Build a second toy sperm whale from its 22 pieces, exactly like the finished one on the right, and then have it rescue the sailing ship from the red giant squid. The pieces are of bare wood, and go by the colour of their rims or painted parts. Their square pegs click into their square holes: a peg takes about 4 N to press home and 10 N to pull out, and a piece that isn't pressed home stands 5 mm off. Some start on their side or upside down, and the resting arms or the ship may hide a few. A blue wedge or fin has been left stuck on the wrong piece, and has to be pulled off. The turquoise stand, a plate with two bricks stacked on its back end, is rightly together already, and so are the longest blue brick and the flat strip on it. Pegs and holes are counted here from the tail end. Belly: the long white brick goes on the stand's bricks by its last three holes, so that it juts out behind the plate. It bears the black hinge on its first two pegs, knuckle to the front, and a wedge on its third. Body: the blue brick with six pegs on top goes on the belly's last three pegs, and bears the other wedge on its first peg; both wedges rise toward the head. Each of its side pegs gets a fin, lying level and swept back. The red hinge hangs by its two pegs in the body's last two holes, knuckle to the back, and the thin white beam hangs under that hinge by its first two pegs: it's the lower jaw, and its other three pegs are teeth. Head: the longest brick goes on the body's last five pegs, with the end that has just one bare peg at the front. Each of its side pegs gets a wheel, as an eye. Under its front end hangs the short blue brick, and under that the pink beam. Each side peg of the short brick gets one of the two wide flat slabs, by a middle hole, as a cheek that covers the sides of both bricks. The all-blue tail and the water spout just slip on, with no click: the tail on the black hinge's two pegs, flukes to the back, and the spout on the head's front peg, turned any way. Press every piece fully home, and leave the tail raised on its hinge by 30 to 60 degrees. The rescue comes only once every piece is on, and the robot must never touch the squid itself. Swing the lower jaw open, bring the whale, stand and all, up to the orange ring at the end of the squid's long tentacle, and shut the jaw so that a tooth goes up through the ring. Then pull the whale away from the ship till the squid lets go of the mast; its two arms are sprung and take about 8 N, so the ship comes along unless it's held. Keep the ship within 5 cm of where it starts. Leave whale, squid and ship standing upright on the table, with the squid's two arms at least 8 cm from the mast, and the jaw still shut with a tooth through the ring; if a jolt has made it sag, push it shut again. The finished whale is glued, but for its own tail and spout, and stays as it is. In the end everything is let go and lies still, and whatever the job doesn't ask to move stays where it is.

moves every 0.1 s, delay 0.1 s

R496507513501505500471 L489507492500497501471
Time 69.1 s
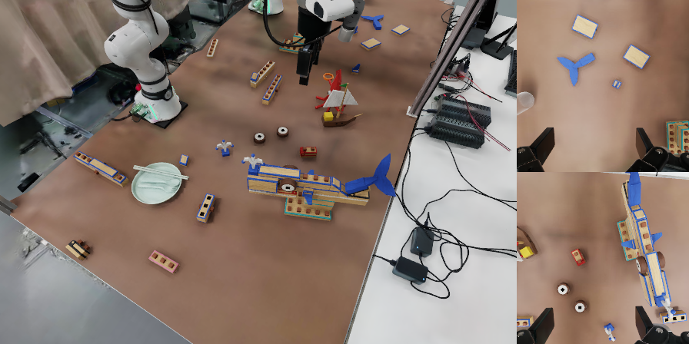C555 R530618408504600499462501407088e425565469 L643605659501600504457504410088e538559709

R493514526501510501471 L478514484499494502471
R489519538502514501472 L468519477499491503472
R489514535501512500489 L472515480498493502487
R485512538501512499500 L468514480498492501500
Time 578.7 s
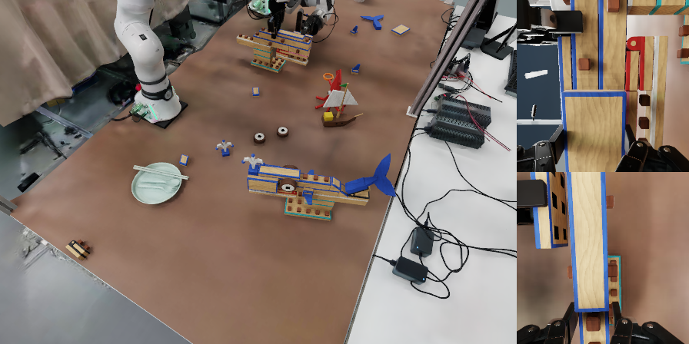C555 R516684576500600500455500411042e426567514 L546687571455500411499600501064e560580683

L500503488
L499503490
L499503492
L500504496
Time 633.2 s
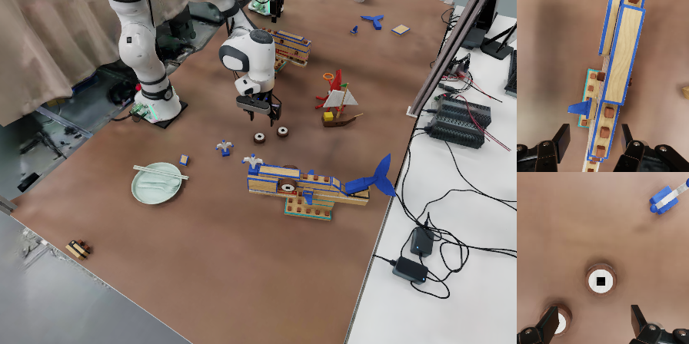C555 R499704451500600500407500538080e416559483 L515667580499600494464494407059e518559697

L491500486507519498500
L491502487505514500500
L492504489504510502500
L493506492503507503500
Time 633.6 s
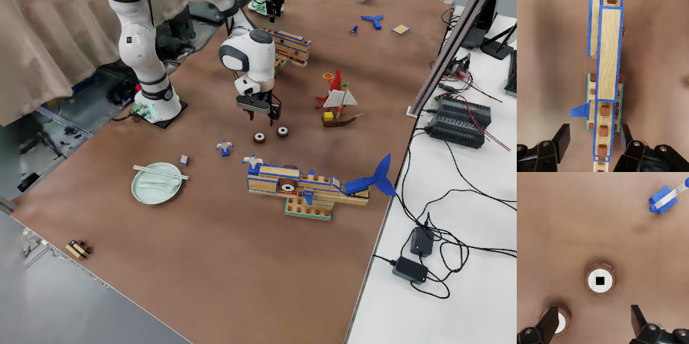C555 R498704451500600500407500538080e416559483 L515666578503600498452500412059e519560693

L494506494503506503500
L494505494503505503500
L494504494503505503500
L495504493502504503500
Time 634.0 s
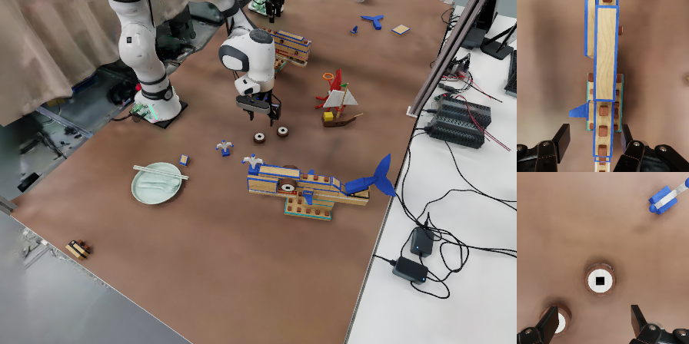C555 R498704451500600500407500538080e416559483 L514666578502600500450501414059e520560692

L496504494501502503500
L499503497
hold
L501498501
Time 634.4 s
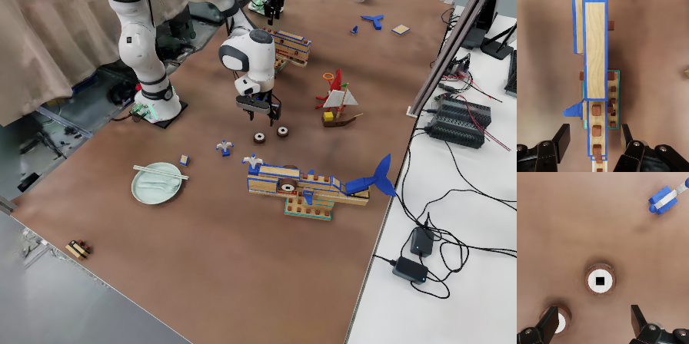C555 R498704451500600500407500538080e416559483 L513668576500600501448500414059e522561689

L501497502
L501497502
L501498503
L501498503
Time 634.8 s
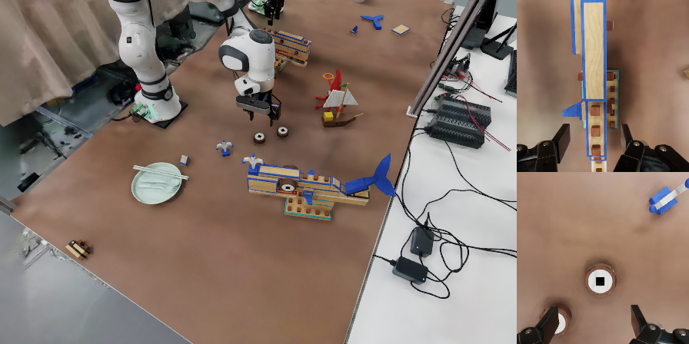C555 R498704451500600500407500538080e416559483 L513667576500600500448500414059e522561689

L501498503
L500498503
L500498503
L500499503
L500499503
L500500503
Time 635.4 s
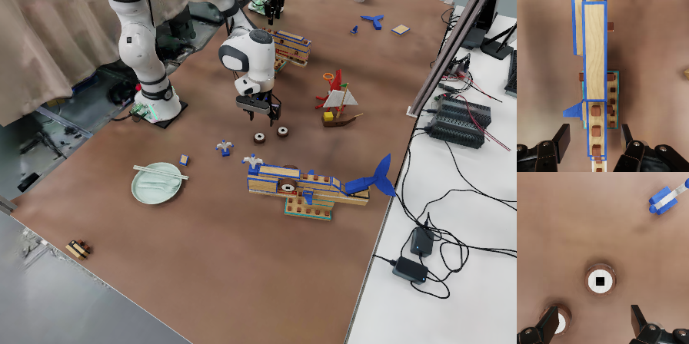C555 R498704451500600500407500538080e416559483 L513667576500600500448500414059e522561690

L500501503
L499502503
L499502502
hold
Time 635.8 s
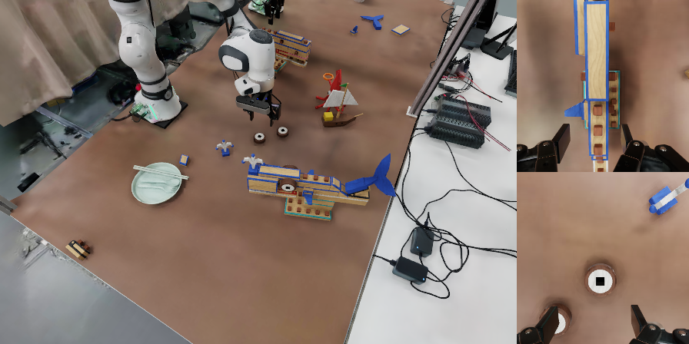C555 R498704451500600500407500538080e416559483 L513667577501600501448501414059e521561690

hold
hold
hold
hold
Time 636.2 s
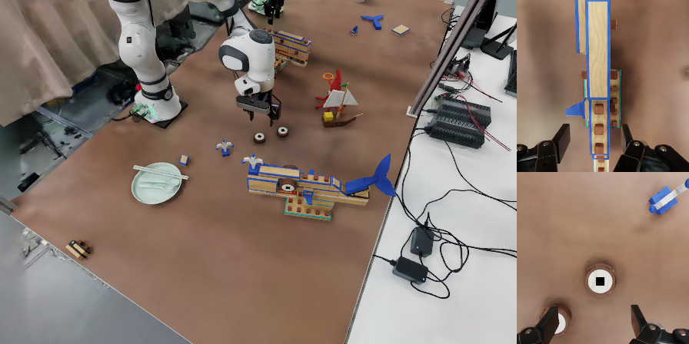C555 R498704451500600500407500538080e416559483 L513667577500600501449501414059e521561690

hold
R499508498 L504514496
R497515496 L508529494
R496519495 L510536493
R494527492500501500500 L509540493
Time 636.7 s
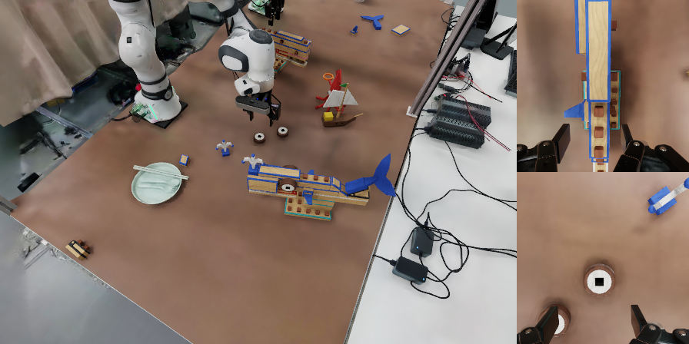C555 R497704451499600500407499538080e417559483 L514671577500600500449500414059e522561689

R494534489 L506541492
R496539490 L503538491500502499482
R499539492 L501534492500502499482
R502533495 L500526492500501498483
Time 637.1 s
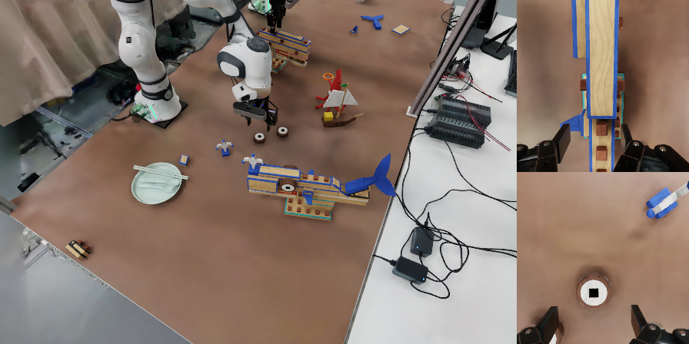C555 R495712449499600500408499539080e422561483 L516680577498600499449499414042e524563687

R504529497 L500518493
R505524497 L500517494
R506521497 L501517494
R506520496 L501517494
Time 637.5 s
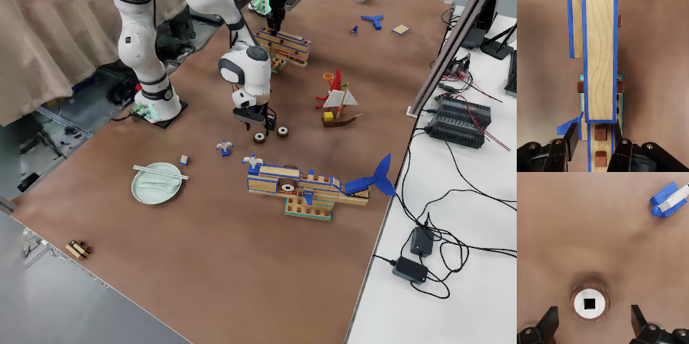C555 R494717449499600500408499539080e426563484 L516680576499600499448499414041e525563686

R506519496 L501517494
R507520496 L501517494
R507518496 L501517494
R507517495 L501517494
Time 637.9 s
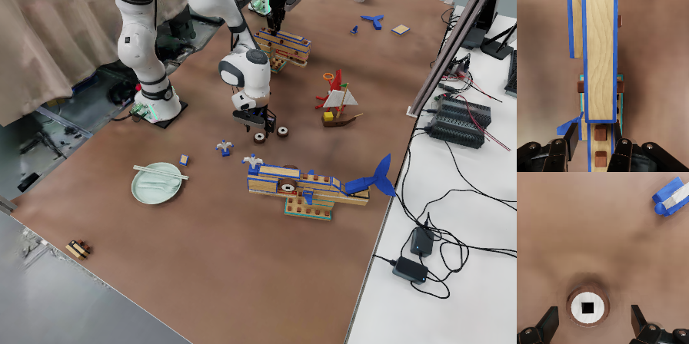C555 R494720449499600500408499539080e429564484 L516680576499600499448499414041e525563686

R507516495 L501517494
R507514495 L501517494
R507512496 L501517494
R507511496 L501517494
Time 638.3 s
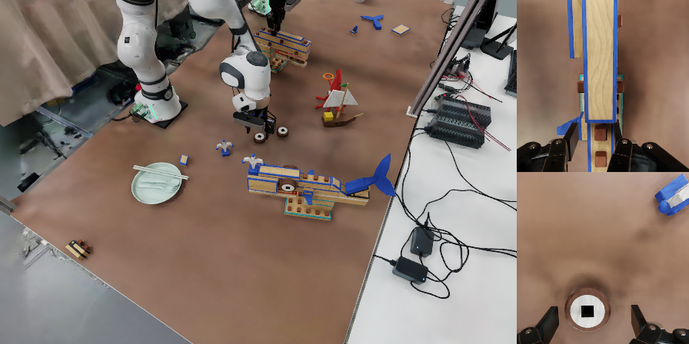C555 R494721449499600500408499539080e430565484 L516680576499600499448499414041e525563686

R507510496 L501517494
R505510496 L501517494
R503508497 L501517494
R502504498 L501517494
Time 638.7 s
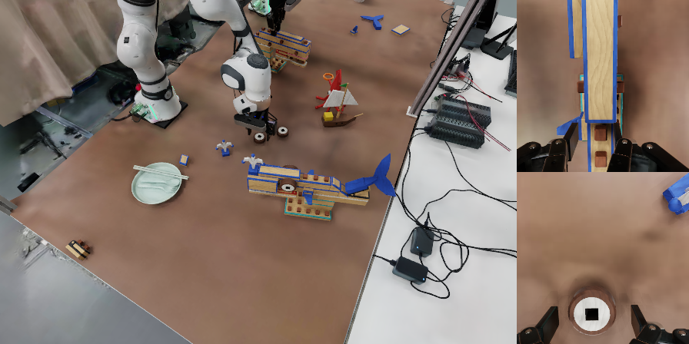C555 R496724448499600500408500539080e433567483 L516680576499600499448499414041e525563686

L501517494
R501498501 L501517494
R500497501 L501517494
R499497502 L501517494
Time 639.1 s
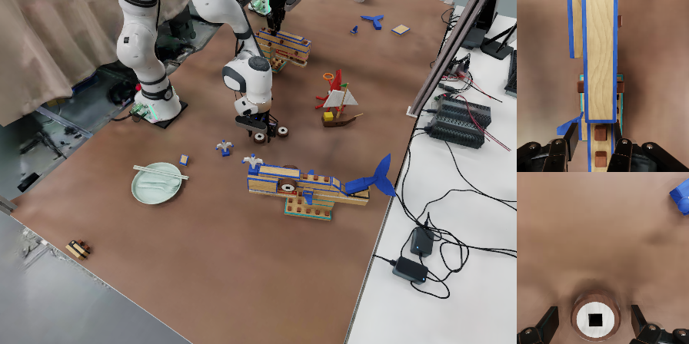C555 R496724448499600499408500539080e434567483 L516680576499600499448499414041e525563686

R498497502 L501517494
R498497502 L501517494
R498497502 L501517494
R498497502 L501517494
R498497502 L501517494
R498497502 L501517494
R498497502 L501517494
R498497502 L501517494
R498498502 L501517494
R497498502 L501517494
R497499501 L501517494
